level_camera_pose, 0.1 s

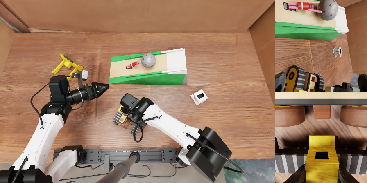R 18 779 116, 0 100 0, 50 1 87, 32. L -156 660 246, 80 39 46, 50 -85 -16, 83. Camera 850, 0 95 33, 100 0 0
R505695279500600500550501587032 L461665311580539546550415484083

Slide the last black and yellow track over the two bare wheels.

R503694280501600500549500587000
